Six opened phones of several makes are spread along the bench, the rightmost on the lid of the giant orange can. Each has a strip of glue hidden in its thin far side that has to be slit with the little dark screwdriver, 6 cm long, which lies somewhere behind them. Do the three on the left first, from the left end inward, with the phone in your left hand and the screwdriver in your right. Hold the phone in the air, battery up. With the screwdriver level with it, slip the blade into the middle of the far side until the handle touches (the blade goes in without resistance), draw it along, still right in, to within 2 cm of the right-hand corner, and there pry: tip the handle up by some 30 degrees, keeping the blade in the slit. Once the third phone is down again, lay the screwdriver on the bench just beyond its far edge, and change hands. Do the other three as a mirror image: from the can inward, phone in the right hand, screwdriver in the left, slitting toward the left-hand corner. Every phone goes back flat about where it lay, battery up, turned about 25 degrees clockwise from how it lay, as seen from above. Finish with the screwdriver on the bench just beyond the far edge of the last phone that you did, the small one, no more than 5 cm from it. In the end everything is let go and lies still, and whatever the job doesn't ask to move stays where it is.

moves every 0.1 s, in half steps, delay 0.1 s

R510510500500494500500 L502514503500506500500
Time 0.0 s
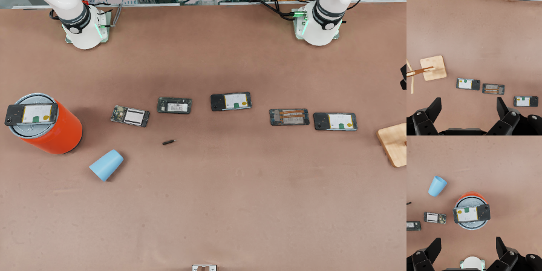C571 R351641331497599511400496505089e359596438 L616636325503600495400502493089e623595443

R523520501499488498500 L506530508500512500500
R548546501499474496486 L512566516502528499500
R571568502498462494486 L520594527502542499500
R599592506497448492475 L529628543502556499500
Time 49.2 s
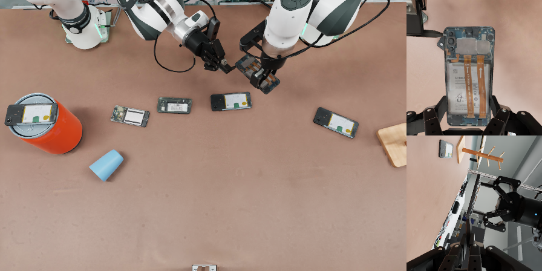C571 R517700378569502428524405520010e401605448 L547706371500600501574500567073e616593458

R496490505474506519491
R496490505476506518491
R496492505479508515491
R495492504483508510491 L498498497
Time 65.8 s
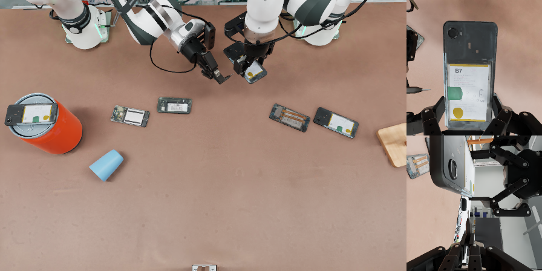C571 R512704371564507424505400494010e401605446 L536707382502600499582499557076e615593460

R506496511 L495498496
R504496505 L496500498
R504496505
R504496505
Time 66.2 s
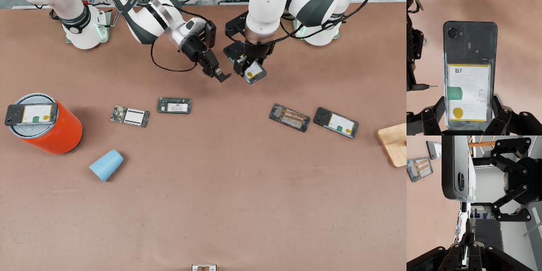C571 R513704372565507424505400494010e401605447 L536706381500600500582500557076e615593459

R504496505
R502496503
R501496502
R500496500
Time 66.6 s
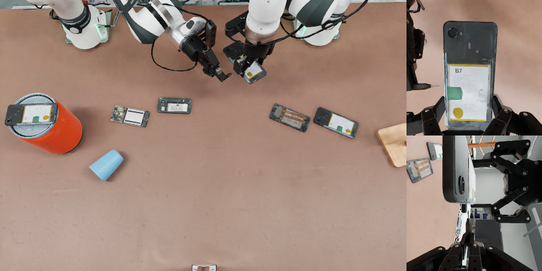C571 R513704373565507424505400494010e401605447 L536706381500600500582500557076e615593459

R499496498
R499496498
R499496498
hold
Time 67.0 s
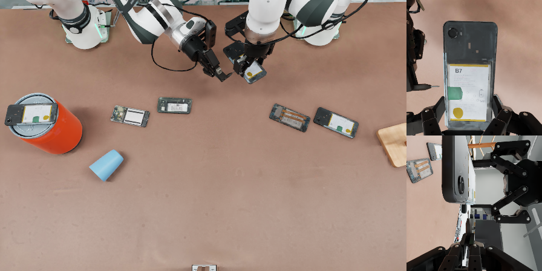C571 R513704372565507425505400494010e401605447 L535706382500600500582500557076e615593459

hold
R500498503
R500498503
hold
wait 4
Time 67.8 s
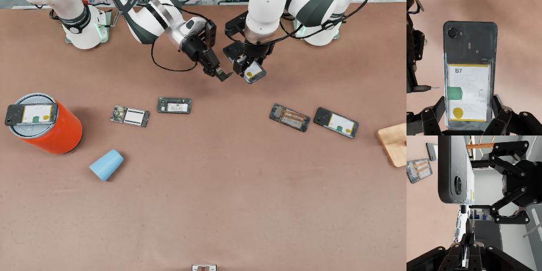C571 R514704372566507425505400495010e401605446 L535707382500600500582500557076e615593459

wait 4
R501500504 L502498499
R503500508 L503498498
R508500514500498500491 L505498496500498500490
R511500519500496500491 L506498495
R513500525 L505498496
R515500526500494500491 L503498498
R515500526
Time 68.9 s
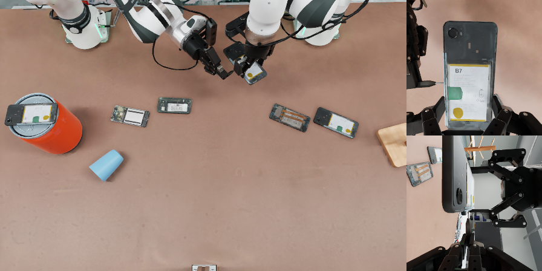C571 R515704375567507426504400494010e401605447 L536707381500600500582500557076e615593459

R513500525
R511500522
R511500519498496501491
R508500514
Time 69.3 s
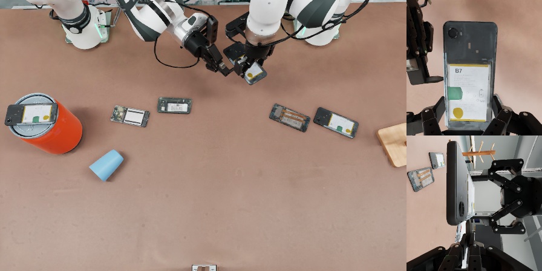C571 R516704378568507427505400494010e401605447 L536707381500600500582500557076e615593459

R507498512
R507498512
R507498512
R507498512
R507498512
R503500508
R502500503500500500491
R500500500
R499498498
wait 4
L503500498500498500490
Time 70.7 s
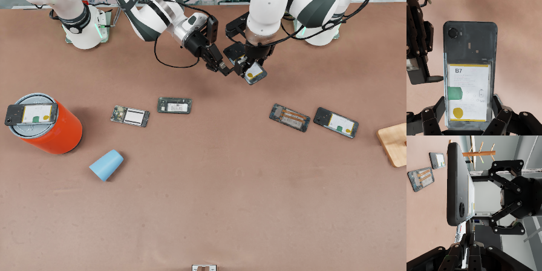C571 R517703378568507427505400495010e401605447 L536707381500600500582500557076e615593459

L506500495
L513500490500496500490
L516500485500494500490
L521500482500492500490
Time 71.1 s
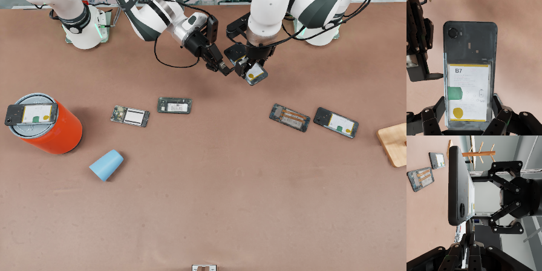C571 R517703378568507427505400495010e401605448 L537707380500600500581500558076e615593459

R499502498 L523500478500492500490
L526500478500490500490
R500502497 L526502478500490500490
L526502478500490500490
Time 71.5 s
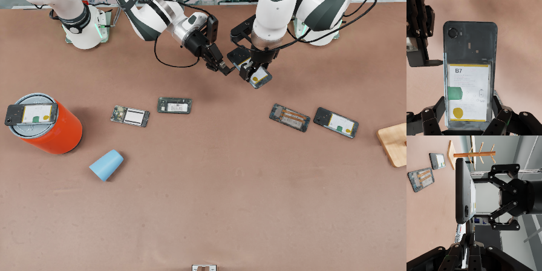C571 R517703378569507428505400495010e401605448 L540706376500600501579500561076e615593458

L527502480500490500490
L527502480499490498490
L527504480499492498490
L526504481499492498490
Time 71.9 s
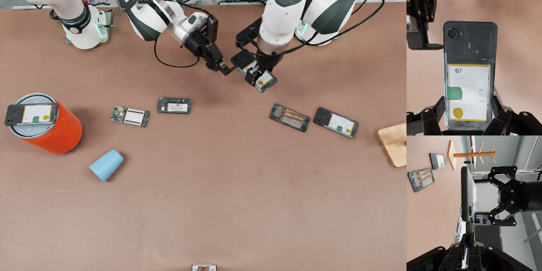C571 R517703378569507428505400495010e401605448 L544706373499600501576500565076e616593458

L527504483499492498490
R499502498 L524504485499492498490
L519504489499494498490
R498502497 L512504493
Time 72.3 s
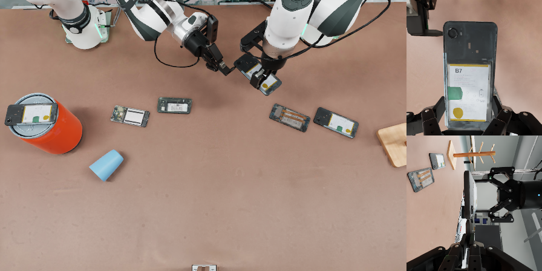C571 R517703378568507427505400494010e401605448 L547706370499600501574500567076e616593458

R498502497 L508504497
R498500497497500502491 L506504501
R498500497495500504491 L506504501
R498496497489500508491 L506504501
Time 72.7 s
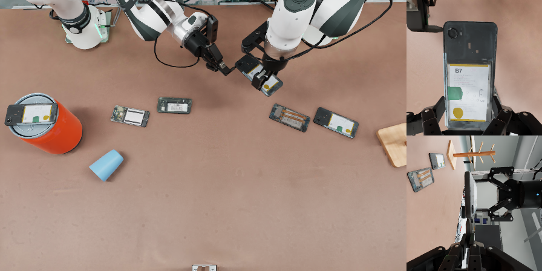C571 R517703378568507427505400494010e401605448 L548706370499600501573500568076e616593458

R499494498481500514491 L506504501
R499490498474502519491 L504504502
R500486500471502519491 L504504502
R500486500470502520491 L504504502
